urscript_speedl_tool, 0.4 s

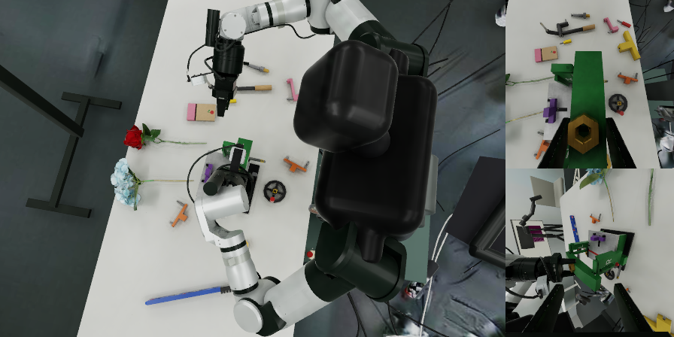R -85 953 403, -14 61 -78, 8 79 60, 69. L -48 1009 210, 12 86 49, 97 0 -23, 46. Camera 1250, 0 97 22, 100 0 0

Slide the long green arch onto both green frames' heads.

speedl(in_tool([0.000, 0.000, 0.000, 0.00, 0.00, 0.00]), a=5) # right
rq_move(50) # right
speedl(in_tool([0.001, -0.011, 0.000, 0.00, 0.00, 0.00]), a=5) # left
rq_move(255) # left
